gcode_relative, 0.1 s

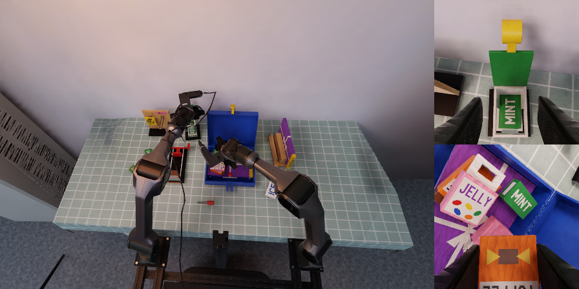R 368 21 125, 41 12 -91, 77 50 41, 44. L 549 182 169, 61 7 -79, 13 -99 1, 43. Camera -126 20 1053, 50 3 -86, 2 -100 -2

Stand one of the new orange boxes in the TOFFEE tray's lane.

T1 G91 G1 X-2.2 Y1.3 Z0.2 A-2.6 B-1.2 C2.9 S39.1
T2 G91 G1 X0.0 Y0.0 Z0.0 A0.0 B0.0 C0.0 S44.2
